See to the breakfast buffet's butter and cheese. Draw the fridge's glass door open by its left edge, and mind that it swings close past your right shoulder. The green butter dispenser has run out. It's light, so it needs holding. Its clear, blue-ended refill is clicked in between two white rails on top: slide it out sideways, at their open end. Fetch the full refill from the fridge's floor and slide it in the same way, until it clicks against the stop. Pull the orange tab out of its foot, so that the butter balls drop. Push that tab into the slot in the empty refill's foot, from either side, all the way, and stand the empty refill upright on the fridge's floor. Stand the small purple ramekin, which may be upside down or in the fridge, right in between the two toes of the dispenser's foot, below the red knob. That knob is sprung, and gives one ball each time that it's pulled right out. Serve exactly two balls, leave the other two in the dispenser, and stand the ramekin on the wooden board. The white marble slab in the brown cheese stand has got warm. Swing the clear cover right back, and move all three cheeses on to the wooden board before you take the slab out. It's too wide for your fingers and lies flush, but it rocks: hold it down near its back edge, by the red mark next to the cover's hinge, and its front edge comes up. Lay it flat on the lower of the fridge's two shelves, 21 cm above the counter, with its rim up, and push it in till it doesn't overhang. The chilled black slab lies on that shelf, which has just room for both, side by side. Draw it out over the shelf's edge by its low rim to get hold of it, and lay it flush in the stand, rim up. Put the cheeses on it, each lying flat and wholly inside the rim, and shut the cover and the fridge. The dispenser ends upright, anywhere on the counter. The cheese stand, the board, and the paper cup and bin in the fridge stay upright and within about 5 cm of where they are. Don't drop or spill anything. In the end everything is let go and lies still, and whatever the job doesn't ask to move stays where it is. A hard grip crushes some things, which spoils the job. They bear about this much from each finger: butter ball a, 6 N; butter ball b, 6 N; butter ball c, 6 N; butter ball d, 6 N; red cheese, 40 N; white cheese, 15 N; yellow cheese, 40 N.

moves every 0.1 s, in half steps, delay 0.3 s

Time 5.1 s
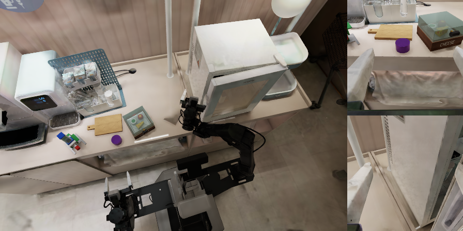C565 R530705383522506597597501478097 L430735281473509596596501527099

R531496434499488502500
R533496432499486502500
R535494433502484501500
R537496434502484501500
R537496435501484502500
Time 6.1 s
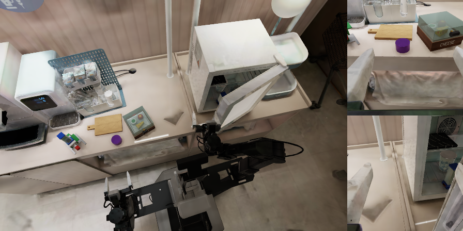C565 R539705353493506600600503507097 L430735281473509596596501527099

hold
hold
hold
hold
R495502503
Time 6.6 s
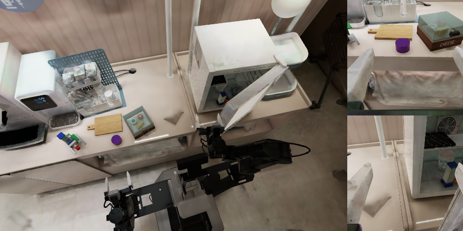C565 R542704351491506599600504508097 L430735281473509596596501527099

R492502506501502498500
R482502514500504500500
R471504521500508500500
R477502545500516500500
R484504564501522498500
R496504576501526498500
R501506579500528500500
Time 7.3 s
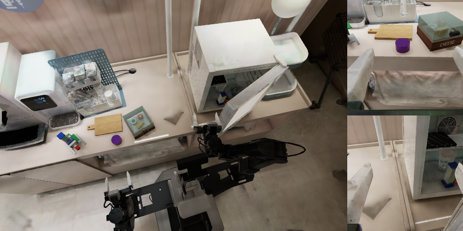C565 R539705354495506600600503505097 L430735281473509596596501527099

R513504580500528500500
R521504581500528500500
R528504564501524498500
R528506547501518498500
R529504514500508500500
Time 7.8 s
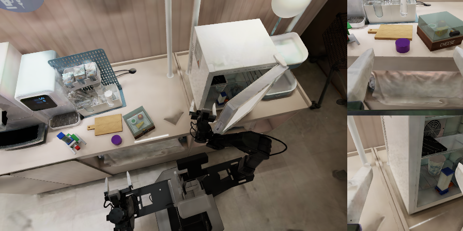C565 R539705369515506599599503485097 L430735281473509596596501527099

R531502492
R532500467500494500500
R529498454499490502500
R526498445499486502500
R527498439500484500500
